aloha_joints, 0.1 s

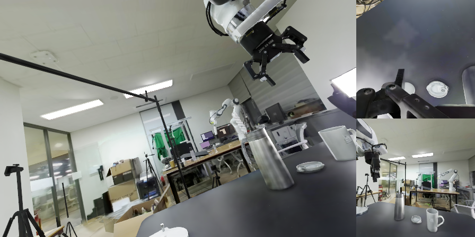R joints -8 -26 25 -146 -6 120 39, 390 71 351, 4 -28 -96, 38 89 -24, 89. Camera 21 411 263, 98 -3 21, 5 -94 -34
[-0.134, -0.453, 0.442, -2.550, -0.100, 2.097, 0.689, 1.00]

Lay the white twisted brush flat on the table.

[-0.189, -0.303, 0.504, -2.411, -0.183, 2.104, 0.819, 1.00]
